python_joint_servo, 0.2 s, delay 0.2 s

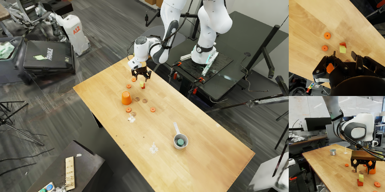R joints -11 27 -2 -131 2 159 -53, 513 -121 97, 0 0 -100, -62 78 -1, 68. Camera 1015 536 1042, -37 -45 -81, -78 62 0
arm.servo_j([-0.186, 0.466, -0.042, -2.291, 0.039, 2.767, -0.932])
arm.gripper.move(0.068)

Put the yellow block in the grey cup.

arm.servo_j([-0.198, 0.527, -0.030, -2.263, 0.037, 2.794, -0.960])
arm.gripper.move(0.058)
